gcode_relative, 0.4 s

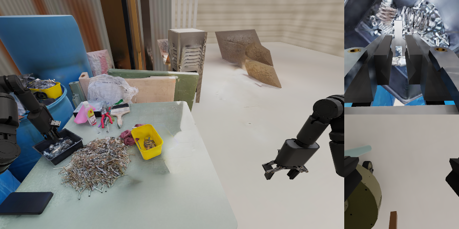R 459 -433 65, 2 -3 -100, -1 -100 3, 78. L 672 597 82, 18 13 -98, -95 -24 -20, 13. Base. Camera 114 0 626, 82 0 -58, 0 -100 0

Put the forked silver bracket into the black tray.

T2 G91 G1 X-0.4 Y4.0 Z-16.9 A0.0 B0.0 C0.0 S0.0
